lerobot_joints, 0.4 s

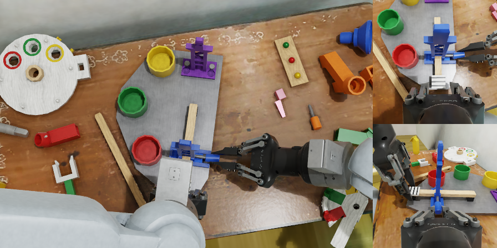R joints 0 35 -75 92 50 6 -30, 435 -43 37, 13 82 -55, 99 -13 3, 15. L joints 153 65 -90 -117 -150 -5 -63, 376 18 39, 28 -5 -96, -14 -99 2, 46. Camera 308 -7 864, 23 2 -97, 0 -100 -2
{"right_j1.pos": 0.1, "right_j2.pos": 35.1, "right_j3.pos": -74.6, "right_j4.pos": 92.1, "right_j5.pos": 50.4, "right_j6.pos": 6.4, "right_j7.pos": -29.5, "right_grip.pos": 14, "left_j1.pos": 153.4, "left_j2.pos": 65.0, "left_j3.pos": -90.4, "left_j4.pos": -116.6, "left_j5.pos": -150.3, "left_j6.pos": -4.8, "left_j7.pos": -63.4, "left_grip.pos": 45}

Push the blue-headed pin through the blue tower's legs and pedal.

{"right_j1.pos": 0.1, "right_j2.pos": 35.3, "right_j3.pos": -74.5, "right_j4.pos": 92.2, "right_j5.pos": 50.4, "right_j6.pos": 6.3, "right_j7.pos": -29.3, "right_grip.pos": 27, "left_j1.pos": 153.4, "left_j2.pos": 65.0, "left_j3.pos": -90.4, "left_j4.pos": -116.6, "left_j5.pos": -150.3, "left_j6.pos": -4.8, "left_j7.pos": -63.4, "left_grip.pos": 46}
